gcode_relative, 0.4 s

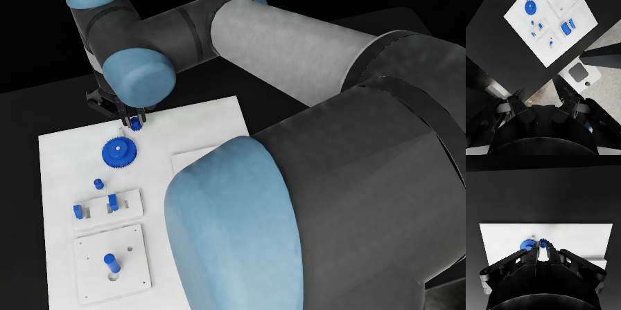R 662 25 68, 0 0 -100, -5 -100 0, 14. L 326 249 324, 1 1 -100, -69 -73 -2, 85. Camera 149 6 757, 48 -16 -86, -30 -95 1

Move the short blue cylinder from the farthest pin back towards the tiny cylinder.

T1 G91 G1 X-15.5 Y-28.6 Z-9.0 A0.0 B0.0 C0.0 S0.0
T2 G91 G1 X0.0 Y0.0 Z0.0 A0.0 B0.0 C0.0 S85.0
